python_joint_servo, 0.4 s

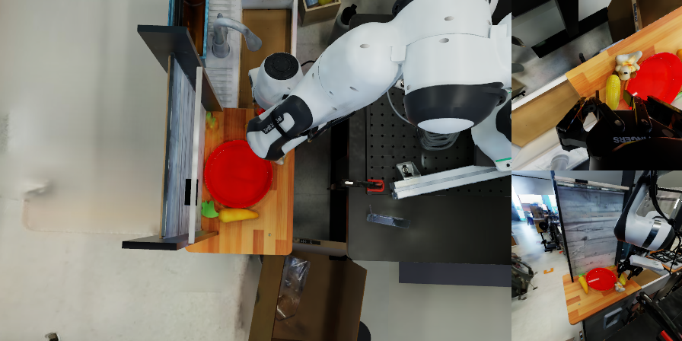R joints -2 55 4 -113 50 168 -25, 539 7 31, 7 21 -97, 41 89 22, 57. Camera 547 225 1275, 1 -9 -100, -100 -7 0
arm.servo_j([-0.033, 0.959, 0.063, -1.980, 0.878, 2.940, -0.429])
arm.gripper.move(0.057)

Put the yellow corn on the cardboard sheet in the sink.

arm.servo_j([-0.021, 0.988, 0.068, -1.960, 0.888, 2.979, -0.414])
